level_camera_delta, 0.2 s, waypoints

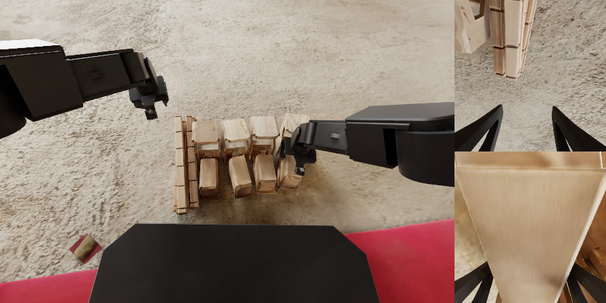R 258 685 349, 1 100 0, -98 1 19, 76. L -227 510 458, 0 99 17, -96 5 -27, 55. Base. Camera 762, 1 87 49, 100 -1 0

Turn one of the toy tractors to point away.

R497500500500499501460 L500500500500500500501 B500500500
